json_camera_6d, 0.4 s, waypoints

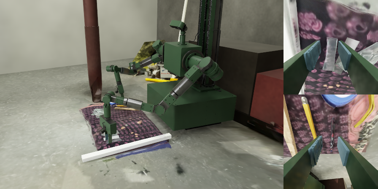R -169 33 2243, 20 91 38, -19 -34 92, 32. L -216 296 1631, 0 93 36, -55 -30 78, 36. Camera 861, 0 -94 -34
{"right": {"position": [-0.169, 0.033, 2.243], "rotation": [-0.962, 0.253, -0.105, -0.190, -0.341, 0.921], "gripper": 0.032}, "left": {"position": [-0.216, 0.296, 1.631], "rotation": [-0.835, 0.195, -0.514, -0.550, -0.304, 0.778], "gripper": 0.036}}

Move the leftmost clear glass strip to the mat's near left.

{"right": {"position": [-0.169, 0.033, 2.243], "rotation": [-0.962, 0.253, -0.105, -0.190, -0.341, 0.921], "gripper": 0.032}, "left": {"position": [-0.222, 0.311, 1.635], "rotation": [-0.868, 0.175, -0.466, -0.497, -0.301, 0.813], "gripper": 0.036}}
